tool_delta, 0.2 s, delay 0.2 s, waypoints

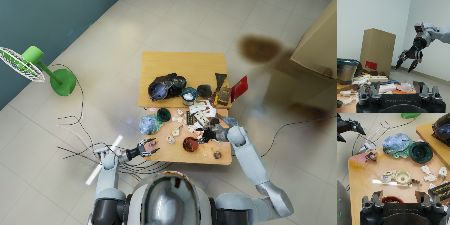R 157 1201 313, -66 73 19, 36 8 93, 67. L -78 1196 256, 93 -2 38, 37 -17 -91, 69. Camera 1354, 0 93 36, 100 0 0

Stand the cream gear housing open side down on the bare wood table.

R526515599512456469498 L462503544482511500499
